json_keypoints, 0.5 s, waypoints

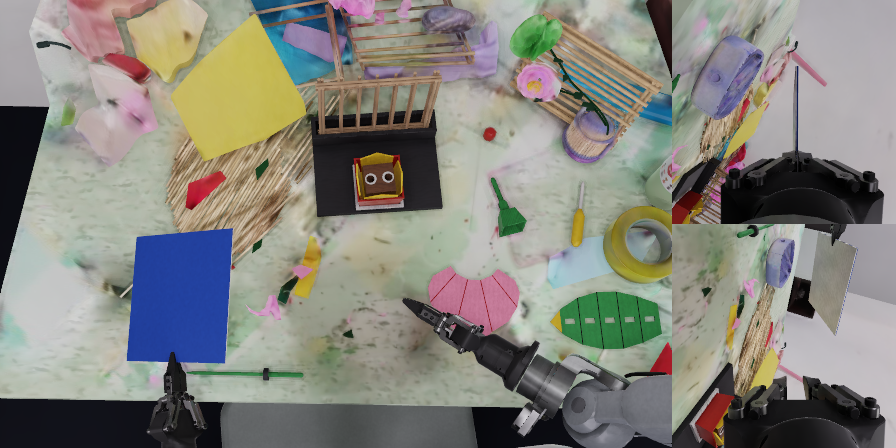R 328 -97 176, 63 75 -19, -12 34 93, 20. L 290 262 150, 100 1 1, -1 53 85, 3. Camera 124 37 1326, 28 -3 -96, -11 -99 0
{"right": {"points": [252.8, -187.4, 198.6, 330.9, -103.9, 157.0, 325.9, -90.2, 194.7]}, "left": {"points": [169.8, 261.1, 148.9, 289.7, 268.3, 159.5, 289.9, 256.1, 139.9]}}

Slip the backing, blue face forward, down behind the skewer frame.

{"right": {"points": [233.8, -161.4, 227.3, 308.9, -73.4, 189.8, 306.0, -63.4, 228.5]}, "left": {"points": [191.3, 200.5, 160.6, 311.0, 200.9, 174.4, 311.4, 192.3, 156.3]}}
